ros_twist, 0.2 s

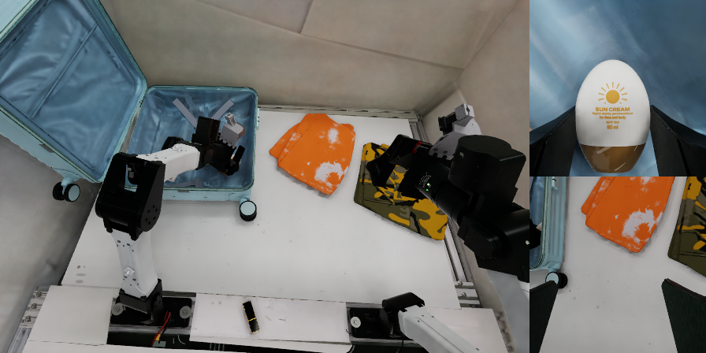R 249 -229 361, 88 18 -45, 4 -95 -31, 95. L 467 157 41, 55 -39 -73, -58 -82 0, 60. Camera -91 23 840, 54 1 -84, 5 -100 2

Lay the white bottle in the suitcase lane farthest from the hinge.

right_twist: {linear: {x: 0.000, y: 0.000, z: 0.000}, angular: {x: 0.00, y: 0.00, z: 0.00}}
right_gripper: {position: 0.095}
left_twist: {linear: {x: -0.003, y: -0.011, z: 0.001}, angular: {x: -0.02, y: 0.00, z: 0.00}}
left_gripper: {position: 0.076}
